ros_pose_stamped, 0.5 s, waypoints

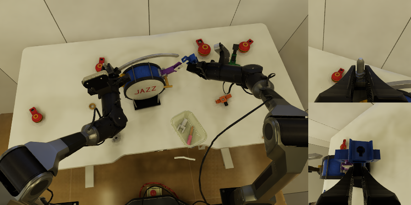R 456 -184 163, 51 71 -48, 12 -61 -78, 13. L 436 115 227, 98 12 -15, 16 -95 28, 14. Camera -7 -15 868, 43 -3 -90, -7 -100 -1
right_pose: {position: {x: 0.4564, y: -0.1843, z: 0.1627}, orientation: {x: -0.858, y: 0.066, z: -0.266, w: 0.435}}
right_gripper: {position: 0.0125}
left_pose: {position: {x: 0.4362, y: 0.1147, z: 0.2268}, orientation: {x: 0.744, y: 0.155, z: 0.648, w: 0.053}}
left_gripper: {position: 0.0143}

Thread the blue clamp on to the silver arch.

right_pose: {position: {x: 0.4572, y: -0.1753, z: 0.1772}, orientation: {x: -0.870, y: 0.051, z: -0.270, w: 0.410}}
right_gripper: {position: 0.0000}
left_pose: {position: {x: 0.4364, y: 0.1148, z: 0.2269}, orientation: {x: 0.743, y: 0.155, z: 0.649, w: 0.052}}
left_gripper: {position: 0.0000}
